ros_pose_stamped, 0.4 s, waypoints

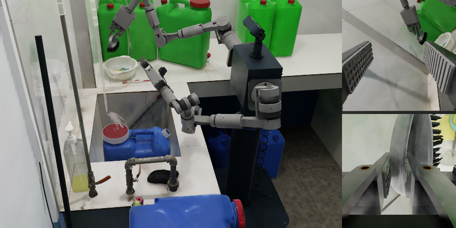R 662 -456 269, 54 -20 -82, -77 28 -58, 13. L 488 124 373, 31 -95 9, -51 -25 -82, 58. Camera 533 1560 1096, -9 -82 -56, -99 11 0
right_pose: {position: {x: 0.6615, y: -0.4560, z: 0.2686}, orientation: {x: -0.546, y: 0.781, z: -0.250, w: 0.172}}
right_gripper: {position: 0.0129}
left_pose: {position: {x: 0.4882, y: 0.1241, z: 0.3735}, orientation: {x: 0.295, y: -0.605, z: 0.732, w: 0.104}}
left_gripper: {position: 0.0584}

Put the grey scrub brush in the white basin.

right_pose: {position: {x: 0.6514, y: -0.4914, z: 0.1239}, orientation: {x: -0.549, y: 0.781, z: -0.248, w: 0.166}}
right_gripper: {position: 0.0000}
left_pose: {position: {x: 0.4878, y: 0.1249, z: 0.3740}, orientation: {x: 0.295, y: -0.605, z: 0.732, w: 0.102}}
left_gripper: {position: 0.0597}
